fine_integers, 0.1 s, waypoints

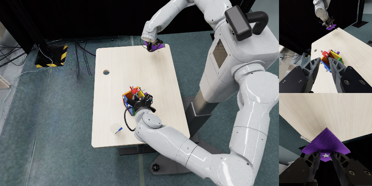R 249 -470 149, -20 -47 -86, 91 -41 2, 30. L 397 26 269, 6 -85 -53, -86 22 -45, 23. Camera 428 470 1071, -4 -50 -86, -100 9 0
24865,-46996,14864,23311,14918,-6317,2993,39673,2582,26934,12361,-20751,11984,2297

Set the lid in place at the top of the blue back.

25181,-47081,18125,23144,14840,-6167,0,39701,2571,26834,12358,-20702,12044,2400
